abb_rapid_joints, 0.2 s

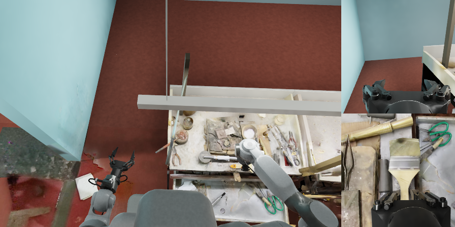R joints -16 15 -36 101 159 31 77, 380 -440 20, 1 -21 -98, -100 -1 -1, 25. L joints 98 -73 -34 -129 -12 18 2, 417 210 142, 95 -16 -28, -17 -98 -1, 89. Camera 41 -25 1294, 46 0 -89, 3 -100 1
T_ROB_R: MoveAbsJ [-16.1,15.3,-35.8,101.5,158.8,31.3,77.4], vmax, fine, tool0;
T_ROB_R: g_MoveTo 25.3;
T_ROB_L: MoveAbsJ [97.6,-73.0,-34.0,-129.0,-11.8,18.3,2.4], vmax, fine, tool0;
T_ROB_L: g_MoveTo 89.4;

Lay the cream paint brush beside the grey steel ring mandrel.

T_ROB_R: MoveAbsJ [-16.5,15.7,-36.1,101.1,158.8,31.3,77.1], vmax, fine, tool0;
T_ROB_R: g_MoveTo 0.0;
